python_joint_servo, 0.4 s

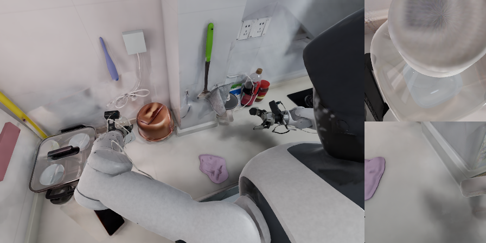R joints -45 -7 21 -104 -39 -35 -26, 389 -210 407, 42 89 -17, 91 -42 1, 120. L joints 161 41 -116 -63 -29 -14 10, 620 471 353, 80 -14 -58, -17 -98 0, 92. Camera 18 320 1071, 58 -20 -79, -34 -94 -1
right.servo_j([-0.791, -0.118, 0.370, -1.808, -0.685, -0.609, -0.460])
right.gripper.move(0.120)
left.servo_j([2.806, 0.708, -2.021, -1.097, -0.511, -0.247, 0.171])
left.gripper.move(0.092)

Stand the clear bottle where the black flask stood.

left.servo_j([2.834, 0.744, -1.999, -1.062, -0.548, -0.265, 0.197])
left.gripper.move(0.052)
